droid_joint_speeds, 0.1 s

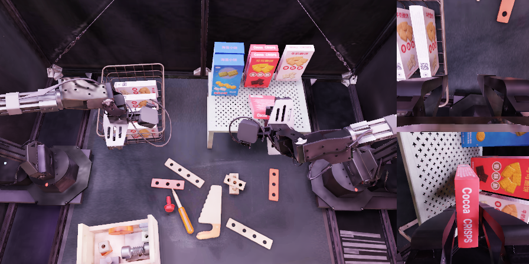R joints 13 -17 30 -53 83 18, 118 -185 256, 77 13 -62, 62 0 78, 20. L joints 17 -18 32 2 77 10, 76 242 170, 0 2 -100, -100 -9 0, 40. Camera -293 8 957, 44 0 -90, 2 -100 1

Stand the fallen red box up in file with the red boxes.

[-0.30, -0.10, -0.19, 0.33, -0.14, -0.48, 0.86, 0.00, 0.00, 0.00, 0.00, 0.00, 0.00, 0.30]
